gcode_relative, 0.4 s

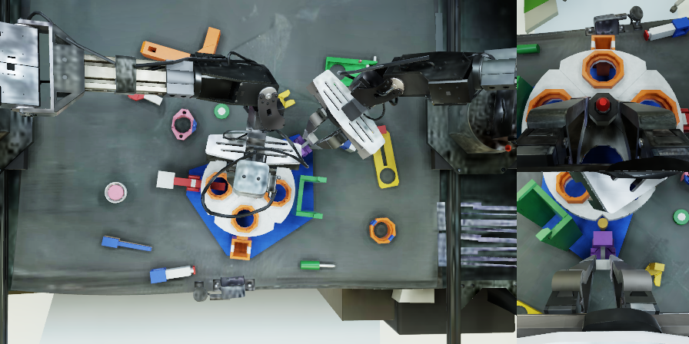R -41 -137 77, -31 39 -87, 79 62 0, 16. L -125 -26 84, -70 8 -71, 11 99 0, 26. Camera -122 0 852, 3 -6 -100, 0 -100 6

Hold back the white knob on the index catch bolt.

T1 G91 G1 X0.1 Y-0.3 Z-0.7 A0.1 B0.1 C-0.2 S37.6
T2 G91 G1 X-0.9 Y0.1 Z-1.1 A-0.2 B0.2 C-0.2 S39.3
